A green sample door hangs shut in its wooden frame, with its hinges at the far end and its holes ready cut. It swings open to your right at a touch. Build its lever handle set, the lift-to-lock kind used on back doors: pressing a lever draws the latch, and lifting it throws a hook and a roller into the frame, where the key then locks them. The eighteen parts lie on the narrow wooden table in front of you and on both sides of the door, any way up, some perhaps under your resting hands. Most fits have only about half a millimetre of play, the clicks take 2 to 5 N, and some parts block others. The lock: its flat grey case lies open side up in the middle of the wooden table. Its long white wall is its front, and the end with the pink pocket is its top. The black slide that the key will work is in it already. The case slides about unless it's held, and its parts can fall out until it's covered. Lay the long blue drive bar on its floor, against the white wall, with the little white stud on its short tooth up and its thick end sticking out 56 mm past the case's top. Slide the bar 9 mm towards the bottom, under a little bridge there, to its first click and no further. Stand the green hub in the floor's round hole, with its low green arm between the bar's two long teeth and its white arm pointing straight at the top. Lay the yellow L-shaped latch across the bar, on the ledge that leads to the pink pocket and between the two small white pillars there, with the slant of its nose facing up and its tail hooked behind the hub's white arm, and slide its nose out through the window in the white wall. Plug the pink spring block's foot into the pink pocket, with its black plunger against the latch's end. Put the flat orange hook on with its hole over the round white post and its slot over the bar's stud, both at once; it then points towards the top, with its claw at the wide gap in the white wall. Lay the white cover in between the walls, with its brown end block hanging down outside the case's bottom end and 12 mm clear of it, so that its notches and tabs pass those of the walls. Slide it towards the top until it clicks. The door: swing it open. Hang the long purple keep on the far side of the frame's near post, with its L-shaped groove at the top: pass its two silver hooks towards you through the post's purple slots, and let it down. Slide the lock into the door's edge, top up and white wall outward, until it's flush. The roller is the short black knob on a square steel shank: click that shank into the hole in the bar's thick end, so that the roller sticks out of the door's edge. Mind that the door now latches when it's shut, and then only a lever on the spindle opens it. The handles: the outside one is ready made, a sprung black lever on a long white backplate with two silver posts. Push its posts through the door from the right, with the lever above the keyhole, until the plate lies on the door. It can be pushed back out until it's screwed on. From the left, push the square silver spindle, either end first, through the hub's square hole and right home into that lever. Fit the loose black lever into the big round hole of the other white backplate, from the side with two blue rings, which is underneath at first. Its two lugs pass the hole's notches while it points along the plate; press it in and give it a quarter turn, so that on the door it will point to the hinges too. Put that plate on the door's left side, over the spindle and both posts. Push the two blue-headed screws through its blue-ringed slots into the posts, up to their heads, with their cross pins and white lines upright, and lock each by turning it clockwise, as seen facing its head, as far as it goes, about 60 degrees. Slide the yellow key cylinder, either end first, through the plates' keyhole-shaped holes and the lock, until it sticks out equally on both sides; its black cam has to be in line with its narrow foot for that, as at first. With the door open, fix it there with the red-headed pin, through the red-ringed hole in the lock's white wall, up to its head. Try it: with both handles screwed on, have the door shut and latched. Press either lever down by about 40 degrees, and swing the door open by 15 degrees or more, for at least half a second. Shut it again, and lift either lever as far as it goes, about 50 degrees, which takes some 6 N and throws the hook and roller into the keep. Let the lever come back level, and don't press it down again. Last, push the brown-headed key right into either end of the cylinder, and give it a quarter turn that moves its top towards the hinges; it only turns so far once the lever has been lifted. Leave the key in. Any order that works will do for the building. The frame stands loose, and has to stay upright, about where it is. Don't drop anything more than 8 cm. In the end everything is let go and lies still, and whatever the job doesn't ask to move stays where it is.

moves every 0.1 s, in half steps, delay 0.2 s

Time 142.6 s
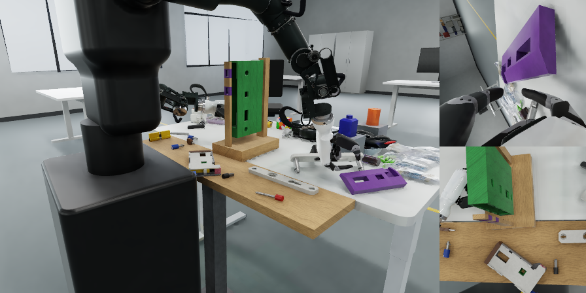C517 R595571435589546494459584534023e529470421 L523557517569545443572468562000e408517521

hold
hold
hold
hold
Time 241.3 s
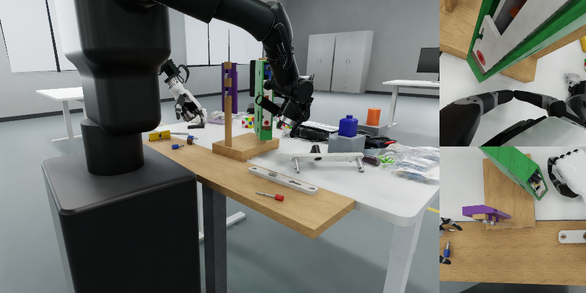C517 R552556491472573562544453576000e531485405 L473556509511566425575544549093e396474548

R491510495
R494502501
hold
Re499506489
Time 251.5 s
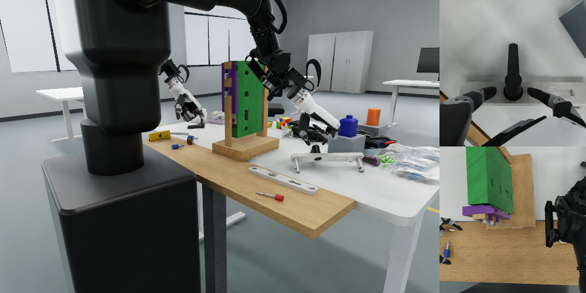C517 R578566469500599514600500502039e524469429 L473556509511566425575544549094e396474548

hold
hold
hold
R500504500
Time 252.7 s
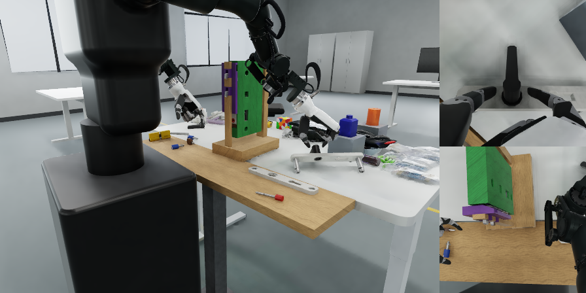C517 R579569469501599515600499502039e523473429 L473556509511566425575544549094e396474548

R498512499
R498512499
R498508499
R498504499
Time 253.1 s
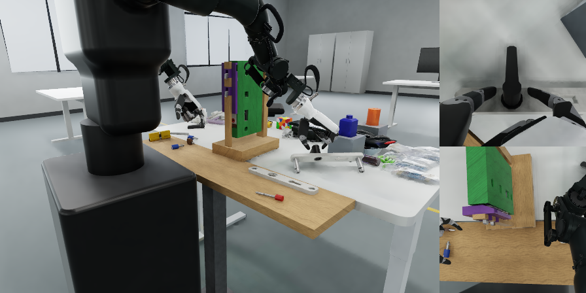C517 R579570470501599515600499502039e522475430 L473556509511566425575544549094e396474548

R498502496
hold
hold
hold
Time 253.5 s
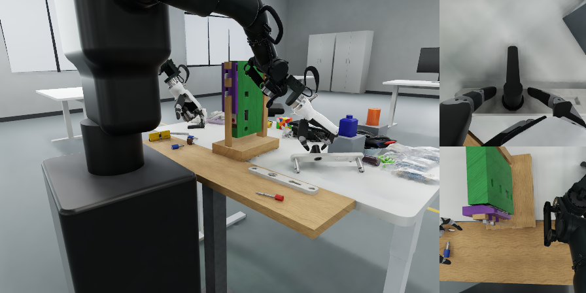C517 R578571470501599514600499502039e522475430 L473556509511566425575544549094e396474548

hold
hold
R500500500500500500460
R500500500500500500460
R500500500500500500483
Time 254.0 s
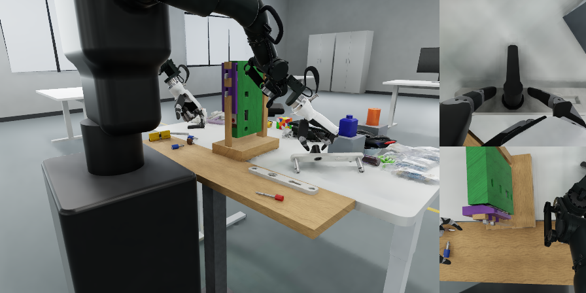C517 R578571469501599514600499502031e522475430 L473556509511566425575544549094e396474548

R500500500500500500483
R500500500500500500483
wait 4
R499468502502504501490
R496436502505506504490
R497420510514512511490
R494424511520520516490
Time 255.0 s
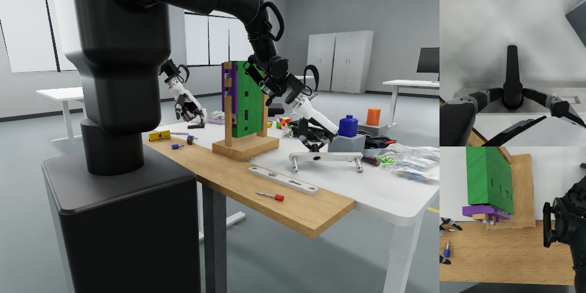C517 R577568469499599514600501501023e523472429 L473556509511566425575544549094e396474548

R489434507522524517490
R488438506522524517490
R488444506522522520490e505442481
R488448506522522520490e501446483
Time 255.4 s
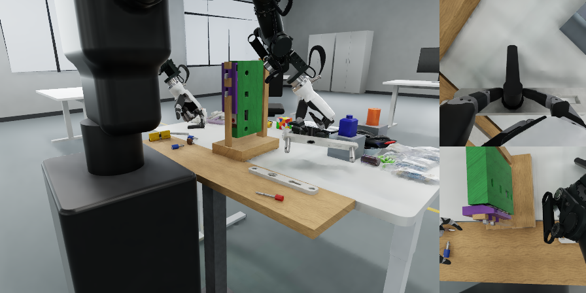C517 R574556471490595528598514488023e527458425 L473556509511566425575544549094e396474548

R486448514524520519490
R484454513524522519490
R485462506522524520490
R485464506522524520490e504468475
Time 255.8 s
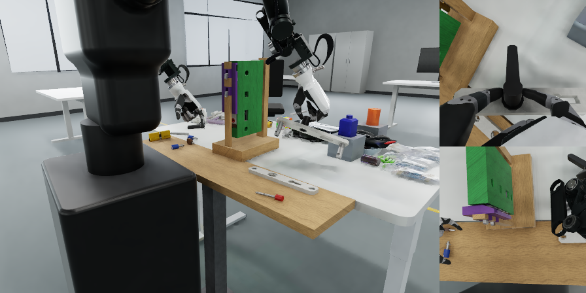C517 R570546472482587545592531476023e528449420 L473556509511566425575544549094e396474548

R486466504522524520490e500470477
R483464512522520517490
R481468511524522519490
R483472505522524520490
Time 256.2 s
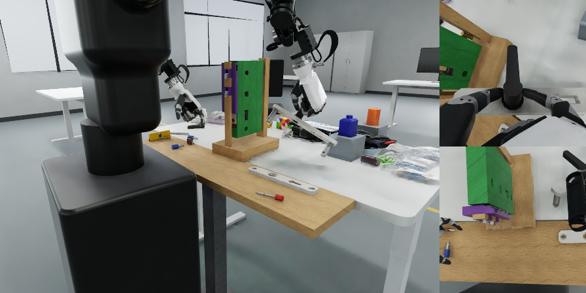C517 R566540474478576561581549468023e529444415 L473556509511566425575544549094e396474548

R485476503522522520490
R483476505522522520490
R482480504521524522490e504490472
R482480504521524522490e503490474
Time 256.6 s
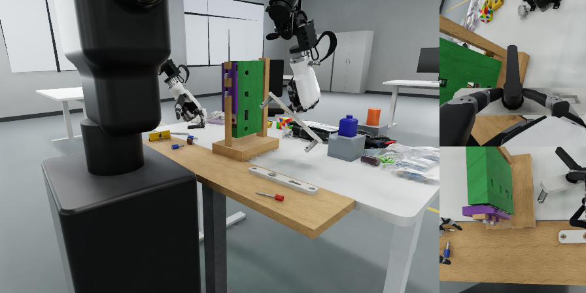C517 R561535476479562576567565465023e531442407 L473556509511566425575544549094e396474548

R480478510522522520490
R481478508524522521490
R483486502522522520490
R482488504522522520490
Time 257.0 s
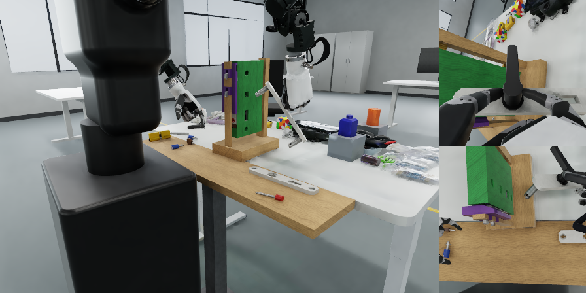C517 R557531477484546587550580467023e532441401 L473556509511566425575544549094e396474548

R479492504521524522490
R480494502521524522490
R480498502521522522490
R479502504523522523490
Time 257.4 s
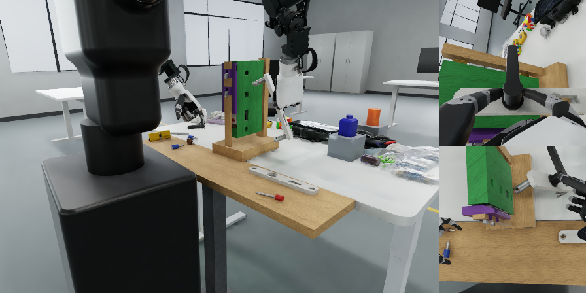C517 R553528479494530595533591474023e534444394 L473556509511566425575544549094e396474548

R479508504523522523490
R478512503521522522490
R476514504521524522490
R475514506521522522490
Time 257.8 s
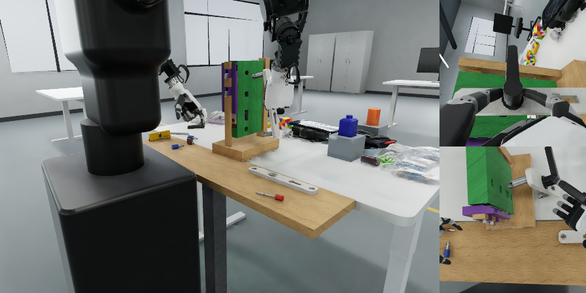C517 R549528480506514599515598485023e535449389 L473556509511566425575544549094e396474548

R477512507513514516490
R481508508505506509490
R483502512
R484500513503502502490
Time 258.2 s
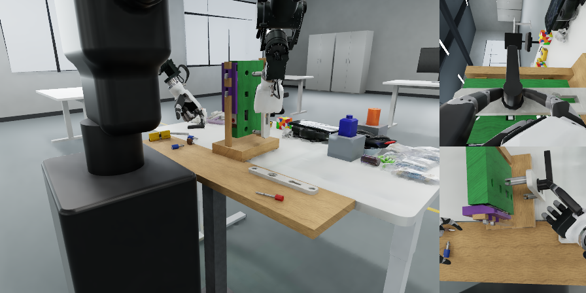C517 R545530481517504598502600495023e536454387 L473556509511566425575544549094e396474548

R487498513
R487498513503502502490
R487498513
R486500512503500502490
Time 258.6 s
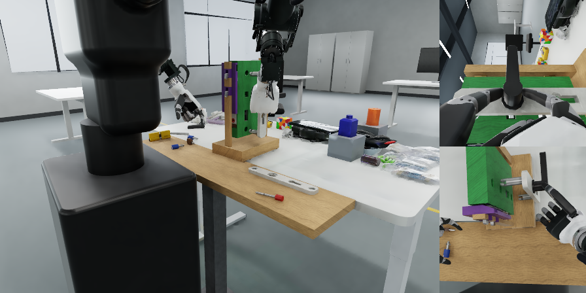C517 R543530483519503598500600496023e536455388 L473556509511566425575544549094e396474548

R491498508
R496498505
R498498503
R498498503
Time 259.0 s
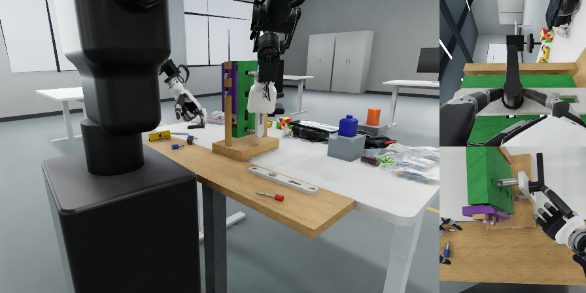C517 R541530484519503598499600498023e536456389 L473556509511566425575544549094e396474548

R498496503
R498498503
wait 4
R499498504
R495498509
R495500509
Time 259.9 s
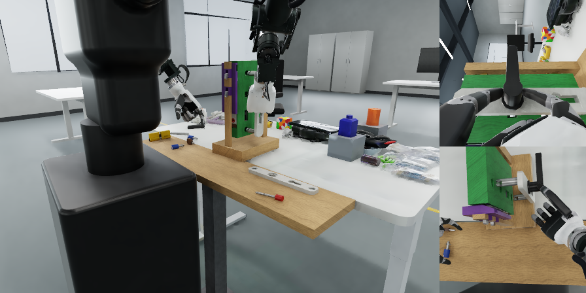C517 R541530484519502598499600498023e536456389 L473556509511566425575544549094e396474548

R498500506
R498498503
R496498505
R493500505
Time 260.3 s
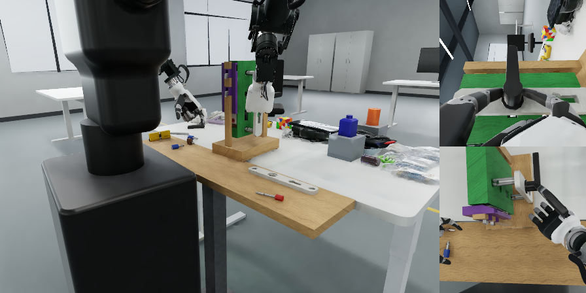C517 R540530486519502598499600498023e536456390 L473556509511566425575544549094e396474548

R492500507
R491500508
R490500510
R488498509
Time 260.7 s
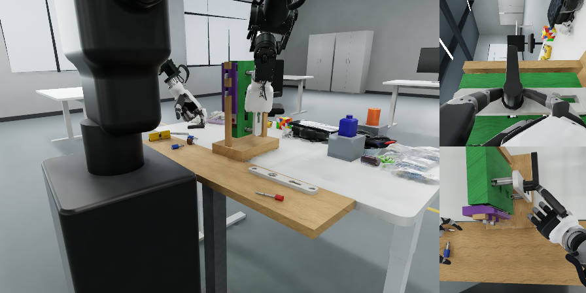C517 R540530486520502598499600498023e536456391 L473556509511566425575544549094e396474548

R489500507
R491500508
R490500510
R490500510
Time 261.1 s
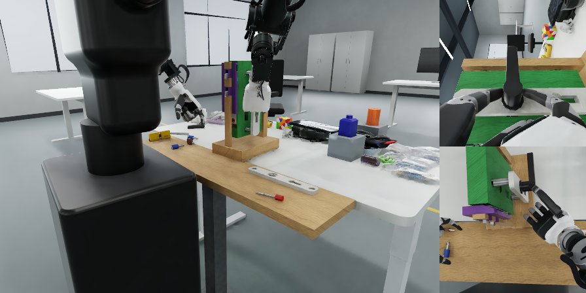C517 R538530488520502598499600498023e536457393 L473556509511566425575544549094e396474548

R491500508
R492500507
R492498507
R492498507
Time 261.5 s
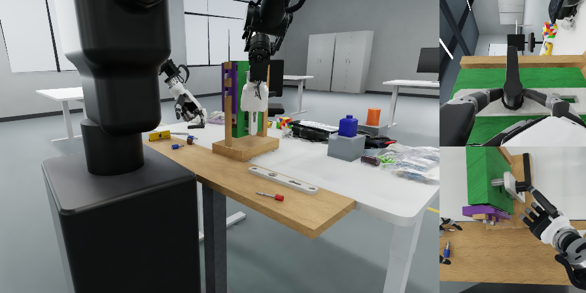C517 R536530490520502598499600498023e536457394 L473556509511566425575544549094e396474548

R493498505
R492500507
R489500507
R489500507
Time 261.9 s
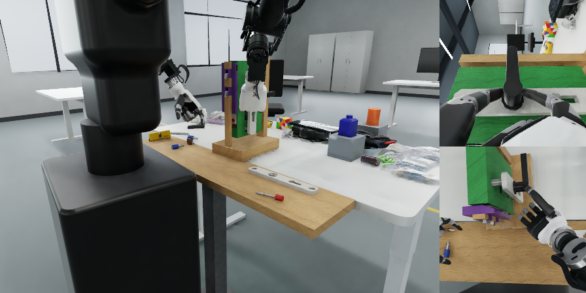C517 R535530491520502598499600498023e536457395 L473556509511566425575544549094e396474548

R500500500
R500500500500500500490
R498500499
hold
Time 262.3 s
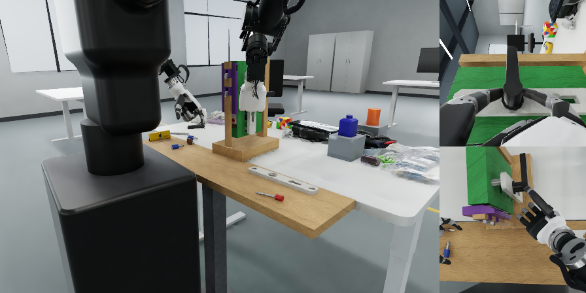C517 R535530491520502598499600498023e536458395 L473556509511566425575544549094e396474548

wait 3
R497500500
R496498502500498500490
R494498501
R493500502500496500490
R493500502
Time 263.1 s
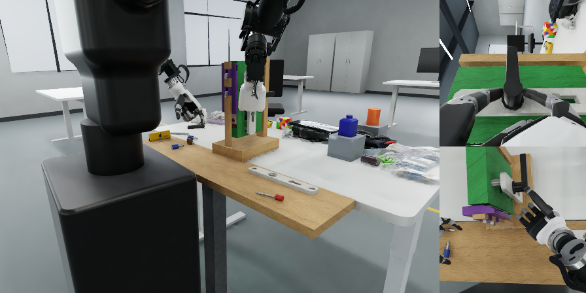C517 R535530491520502598499600498023e536458396 L473556509511566425575544549094e396474548

R493500505
R491498508
R491498508
R493500505
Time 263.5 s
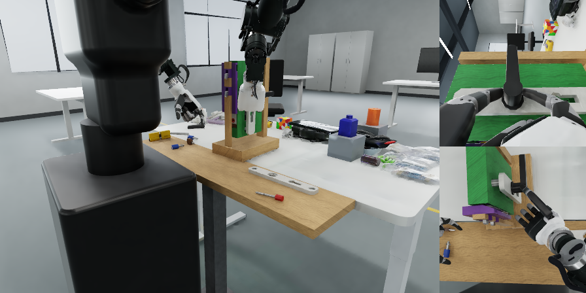C517 R534530491519502598499600498023e536458396 L473556509511566425575544549094e396474548

R492500507
R490500510
R492500507
R493500505
